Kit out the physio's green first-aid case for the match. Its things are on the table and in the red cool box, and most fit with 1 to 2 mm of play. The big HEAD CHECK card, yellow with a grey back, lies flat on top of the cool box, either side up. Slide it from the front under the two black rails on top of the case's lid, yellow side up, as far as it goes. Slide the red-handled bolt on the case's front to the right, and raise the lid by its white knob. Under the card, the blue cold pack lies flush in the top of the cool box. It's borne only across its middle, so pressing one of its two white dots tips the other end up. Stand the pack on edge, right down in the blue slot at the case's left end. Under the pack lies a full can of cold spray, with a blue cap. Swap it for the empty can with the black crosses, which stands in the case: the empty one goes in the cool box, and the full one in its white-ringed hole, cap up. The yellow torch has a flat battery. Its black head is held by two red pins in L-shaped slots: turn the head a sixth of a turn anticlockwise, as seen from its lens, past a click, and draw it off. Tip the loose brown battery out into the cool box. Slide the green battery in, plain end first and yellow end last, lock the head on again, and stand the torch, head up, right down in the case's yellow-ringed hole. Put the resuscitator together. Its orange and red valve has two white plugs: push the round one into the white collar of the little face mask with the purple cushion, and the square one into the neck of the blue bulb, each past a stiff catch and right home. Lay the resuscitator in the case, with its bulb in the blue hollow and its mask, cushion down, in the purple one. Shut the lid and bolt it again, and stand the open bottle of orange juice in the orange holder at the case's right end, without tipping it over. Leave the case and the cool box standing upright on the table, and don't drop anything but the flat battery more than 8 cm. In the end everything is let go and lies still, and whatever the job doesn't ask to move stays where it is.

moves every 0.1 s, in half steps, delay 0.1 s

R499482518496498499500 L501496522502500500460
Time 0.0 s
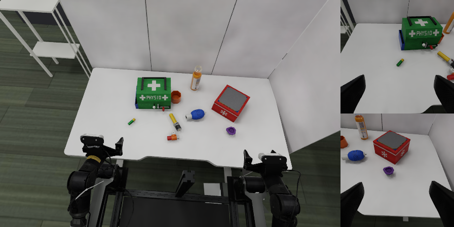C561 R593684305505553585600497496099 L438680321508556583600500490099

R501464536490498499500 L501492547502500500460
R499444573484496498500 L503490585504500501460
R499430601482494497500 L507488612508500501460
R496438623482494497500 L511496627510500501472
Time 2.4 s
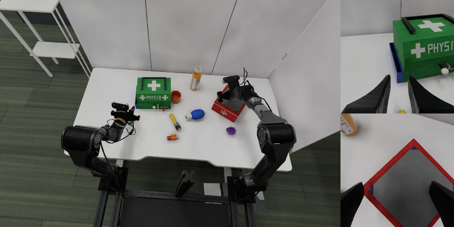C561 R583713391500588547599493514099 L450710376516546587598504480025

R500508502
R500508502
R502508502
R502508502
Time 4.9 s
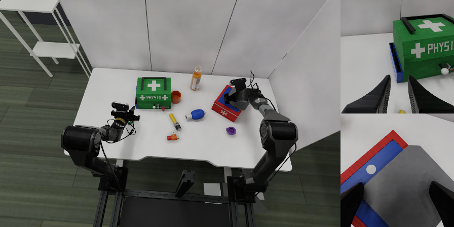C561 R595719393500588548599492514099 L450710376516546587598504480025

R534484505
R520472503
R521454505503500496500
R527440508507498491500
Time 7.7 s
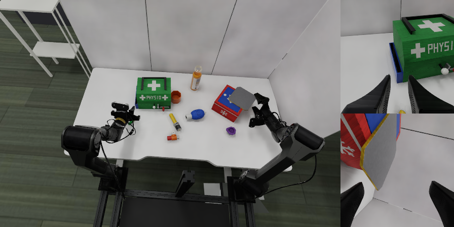C561 R618705385481524595479404520099 L450710376516546587598504480025

R506500499
R504500499
hold
hold
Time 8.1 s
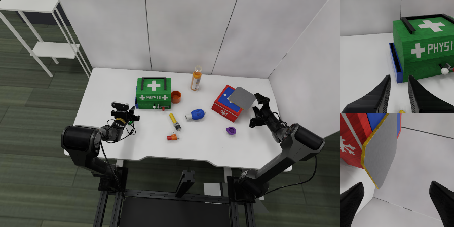C561 R618705385482524595479404520099 L450710376516546587598504480025

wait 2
R497502508500504500500
R493504517
R492506525500508500500
R490508529500508502500
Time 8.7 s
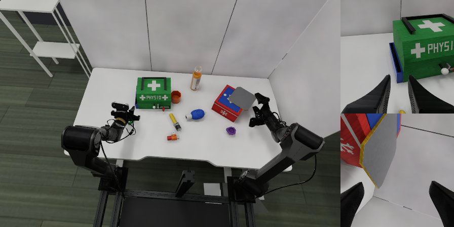C561 R618706386483523596479404520099 L450710376516546587598504480025

R494508527498510500500
R498508526498508500500
R501506518498506498500
R502502512
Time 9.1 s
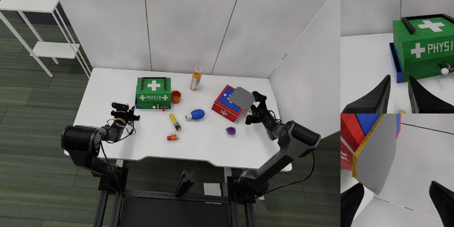C561 R617707390487523596481404520099 L450710376516546587598504480025

R503500509
R501500506
R501500506
R501500506
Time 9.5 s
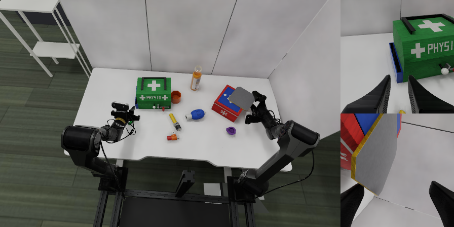C561 R617707390487523596481404521099 L450710376516546587598504480025

R501500506
hold
hold
hold
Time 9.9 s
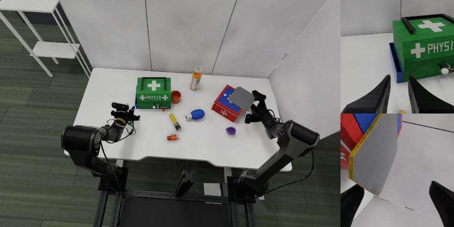C561 R617707391488524596480404521099 L450710376516546587598504480025

hold
R500500500500500500460
R500500500500500500460
R500500500500500500460
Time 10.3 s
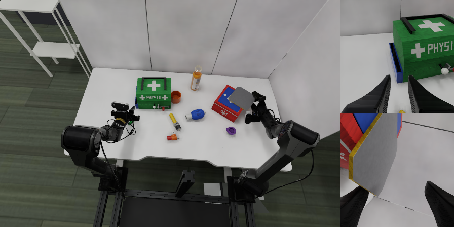C561 R617707391488524596480404521076 L450710376516546587598504480025

R500498500500500500460
R500498500500500500460
R500498500500500500463
R500498500500500500479
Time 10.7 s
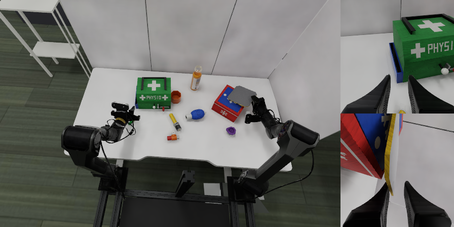C561 R617708391488524596480404522013 L450710376516546587598504480025

hold
hold
hold
R498486498
R500474498
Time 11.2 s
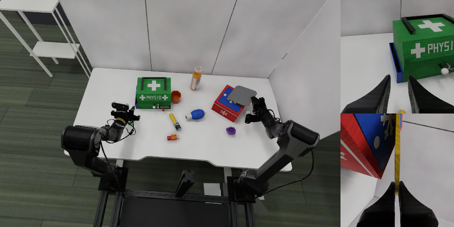C561 R617707391488524596480404522004 L450710376516546587598504480025

R482452509502500514497
R463434521506498527497
R426426537509496550497
R400426548508496568497
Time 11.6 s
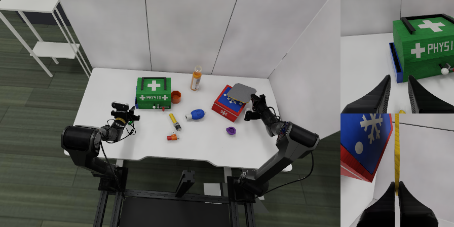C561 R614702393486523596489403522004 L450710376516546587598504480025

R383430549504496581497
R380432545503496587497
R377436538498494591497
R376438532496492592497
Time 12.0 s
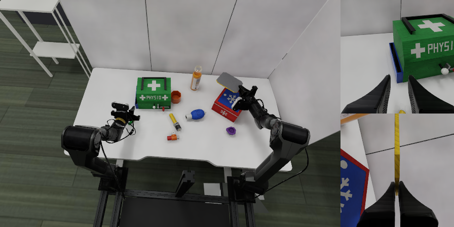C561 R594695401475515596530407522004 L450710376516546587598504480025

R373442523492490596497
R372448517490488596497
R369456509483486597497
R366460502481484596497
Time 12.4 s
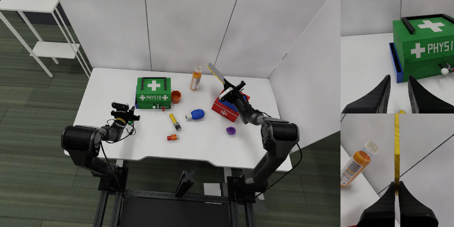C561 R571689405465507593570435531004 L450710376516546587598504480025

R365468494476482595497
R366474488474482595497
R368480478470482595497
R369484472466480594497
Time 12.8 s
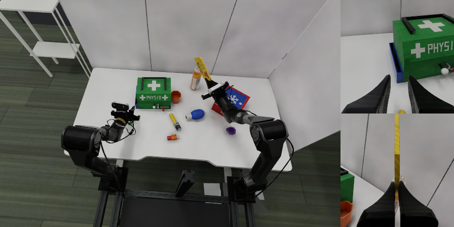C561 R546687403455501589588484545004 L450710376516546587598504480025

R372490465462480591497
R372496461461480587497
R376502453457482585497
R378508447455482582497
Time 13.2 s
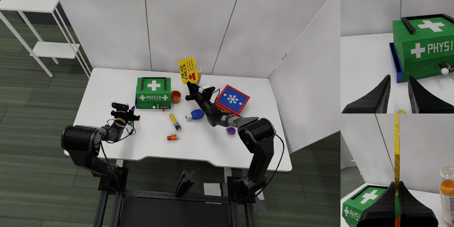C561 R522689396446498584577538550004 L450710376516546587598504480025

R384514440454482578497
R388518435452484576497
R394522427451484571497
R396526424449486569497
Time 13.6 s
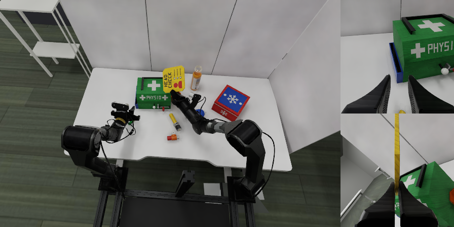C561 R500693383439499579548579538004 L450710376516546587598504480025

R403530421448488565497
R408534415448488563497
R420540425451490555497
R429546435454492548497
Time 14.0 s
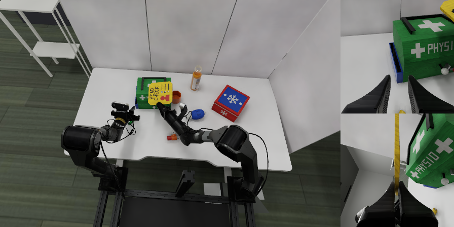C561 R482700368434502575514598510004 L450710376516546587598504480025

R457536477473496532497
R483524516489500519497
R500506526501502508497
R503492519505502505497
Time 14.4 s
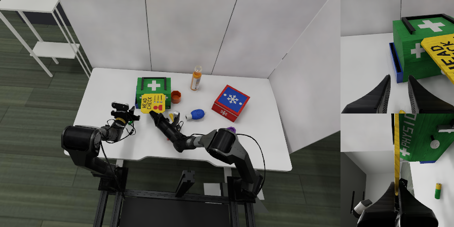C561 R475707362432505573499600491004 L450710376516546587598504480025

R504492515
R504492513
R505492509
R503492507
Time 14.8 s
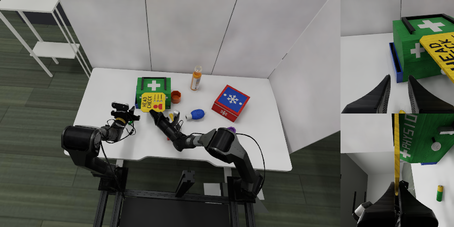C561 R475707364432504573497600492004 L450710376516546587598504480025

R503492507
R500492502
R498494500
R498496500
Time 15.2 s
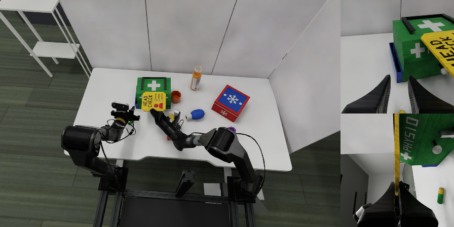C561 R475707365433503574496600493004 L450710376516546587598504480025

hold
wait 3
R499504504
R497508508504500499497
R498510512
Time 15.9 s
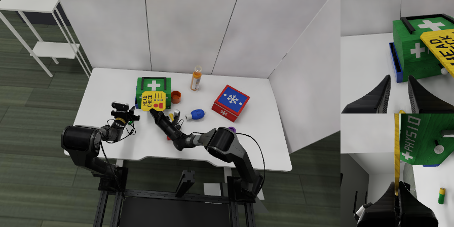C561 R475707365432502574496600494004 L450710376516546587598504480025

R500512514
R500508516
R500504516
R499502520
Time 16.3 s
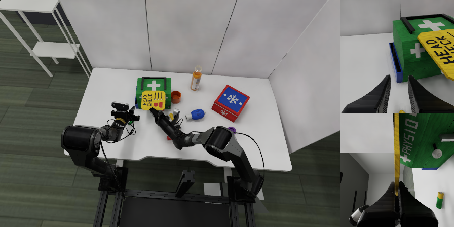C561 R475708367432501574497600496004 L450710376516546587598504480025

R501504522500500500497
R499506530
R501508535500500500497
R502508543
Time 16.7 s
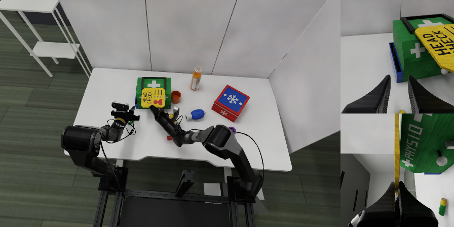C561 R474708371432499573497600498004 L450710376516546587598504480025

R504508555
R508506566
R515508573494506499497
R521508576494508501497
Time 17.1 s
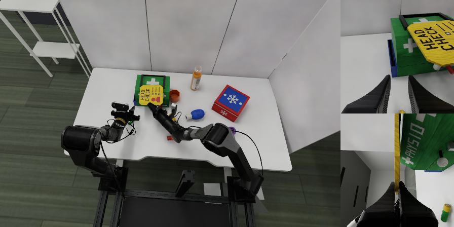C561 R471708375429497571497600501004 L450710376516546587598504480025

R525508577494508501497
R512510552494504499497
R499512530494500499497
R495512518494498499497
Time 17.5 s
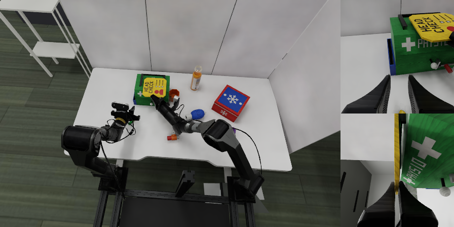C561 R475707387433497574496600501004 L450710376516546587598504480025

R498512514494498499497
R501512508492500499497
R501512504492500499497
R500512502492500499497
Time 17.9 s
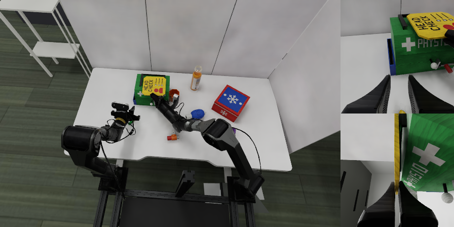C561 R474707389432496574496600502004 L450710376516546587598504480025

R500512500492500499497
R502512500492500499497
R502512500492500499497
R502512500492500499497
R502512500494500499497
